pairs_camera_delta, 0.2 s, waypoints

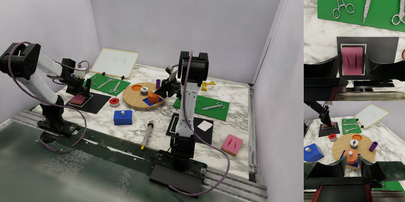R 40 -61 1042, -79 -24 56, 60 -49 64, 43. L -412 -37 1145, 20 25 95, 95 19 -25, 80. Camera 673, 0 -80 -59

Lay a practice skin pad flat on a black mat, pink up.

R: position x=-22 y=+4 z=+20 rotation rx=-0.4 ry=-0.8 rz=-0.3 grip=-1 | L: position x=+2 y=+4 z=-11 rotation rx=-2.8 ry=+0.4 rz=+0.4 grip=+1
